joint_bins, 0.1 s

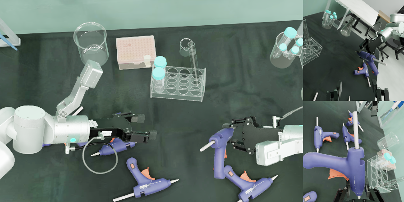R joints 78 69 -105 -101 26 -19 24, 424 -119 153, 29 81 -50, 81 7 58, 30. L joints -77 63 94 -100 -90 23 -36, 418 85 224, 16 -91 -38, -75 -37 55, 65. Camera 68 78 1071, 44 -1 -90, -2 -100 0

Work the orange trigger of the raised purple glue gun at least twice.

133 123 128 128 129 143 138 0 124 135 127 124 134 131 134 208
